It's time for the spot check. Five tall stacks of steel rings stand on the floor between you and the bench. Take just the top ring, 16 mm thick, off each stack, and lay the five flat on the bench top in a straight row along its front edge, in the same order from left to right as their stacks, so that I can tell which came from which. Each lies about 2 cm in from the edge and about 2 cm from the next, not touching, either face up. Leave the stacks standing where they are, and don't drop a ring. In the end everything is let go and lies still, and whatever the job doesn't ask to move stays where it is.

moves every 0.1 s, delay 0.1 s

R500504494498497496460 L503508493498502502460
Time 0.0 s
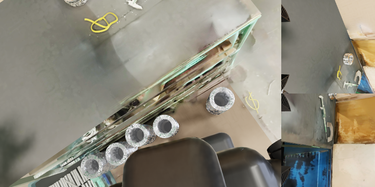C576 R570681333437526573576501565095e579707225 L347653234516561578598497482095e396645135

R500508489496493492460 L506516487496505503460
R500515480494488484460 L511531475493508506460
R500521473491484479469 L515542468491510508469
R500524469489482477485e552465479 L517548463490511508485
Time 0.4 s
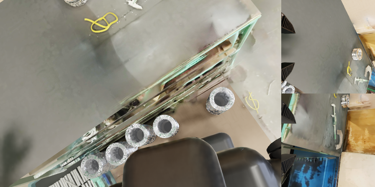C576 R570685327433540563567494574055e588702222 L350662227517567572596504474055e401646132

R500525469489481476493e550459481 L518548463490512508493
R501526467490481476500 L518548463490512508500
R501526467490482476500 L518548463490513508500
R498530468490482477500e534457489 L518550465490512508500
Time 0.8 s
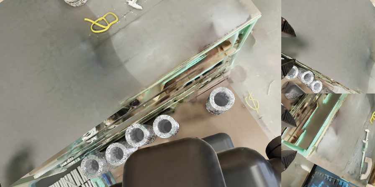C576 R570694314439569538541487590045e606688216 L356681212519579559589511456045e413648125

R495535469490482478500e531455492 L518552467490511508500
R493544469491484481500 L518555473491510507500
R491549470492486482500 L517557476491510506500
R487555472493488485500 L517561481491509505500e512500497
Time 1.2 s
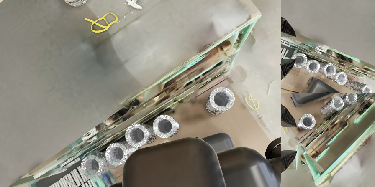C576 R569709303457589516516490598045e616673213 L362702199516588544579515441045e422650122

R484558475495489488500e512479506 L516563485492507505500e508501498
R483563476496492491500e509485509 L517566490492506504500
R483565478497494492500 L516567494493505503500
R482567479496495494500 L515567500494505502500
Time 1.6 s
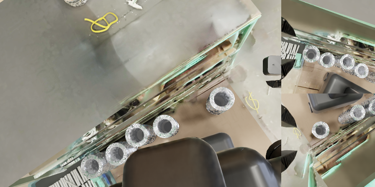C576 R563732296471595508502492600045e620666216 L367728193512594531572514432045e425652122

R482567480497495494500 L514567502494504501500
R482566481498495494500 L514568504494503502500
R481566480497495494500 L514568503494503502500
R482566482498495494500 L515568504494504502500
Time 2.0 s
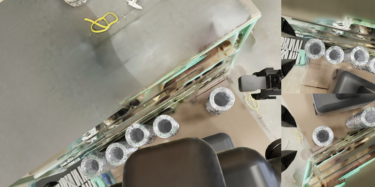C576 R556759289479598505495494600045e619670226 L372755193509597522567511427045e421659125

R482565484498495494500 L513568503493504502500e478523517
R482566483498496494500 L514568504493503502500e478525520
R481565485499496494500 L513568503493503502500
R481566483498495494500 L514568503494504502500
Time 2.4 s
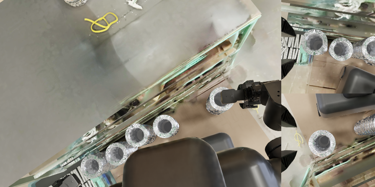C576 R551782284487599503489496599045e612682232 L375779194505599513564507423045e414667131

R482565485498495494500 L512568503494504502500
R485562487499496494500 L511564503494503502500
R488558489499496494500 L508560504494503503500
R494544493499497496500 L505544504496502502500
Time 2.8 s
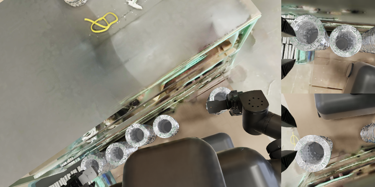C576 R543811278496600501482499598045e595698233 L380809195501600503559502419045e410682143

R499530498500498497500 L503531503498501501500
R502514501 L500515502
R499505499 L502505501
hold
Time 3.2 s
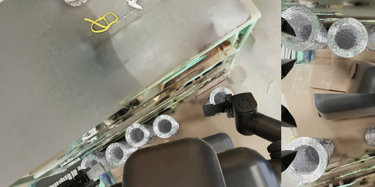C576 R542821277500600500480500598045e587703234 L381819195500600500558500418045e411690150

hold
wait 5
R497507502 L497506499
R495514503 L494512498
R495520503 L494517498
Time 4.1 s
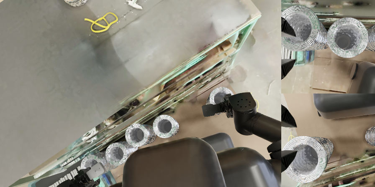C576 R541823277500600501480499598045e586704235 L380821195500600500558500418045e410691151

R498524501 L496519499
R500522500 L498518500
R502518499 L499517500
R502513500 L499513501
